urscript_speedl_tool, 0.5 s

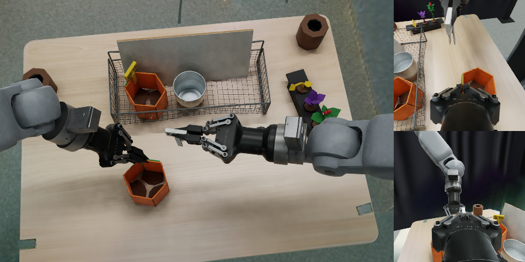R -38 861 297, -96 20 18, 18 3 98, 8. L -110 990 279, 61 79 -8, -13 0 -99, 5. Camera 1077, 0 94 33, 100 0 0

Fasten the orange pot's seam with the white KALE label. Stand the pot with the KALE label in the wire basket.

speedl(in_tool([-0.050, -0.045, 0.073, 0.07, 0.18, -0.06]), a=5) # right
rq_move(255) # right
speedl(in_tool([0.000, 0.000, 0.000, 0.00, 0.00, 0.00]), a=5) # left
rq_move(255) # left
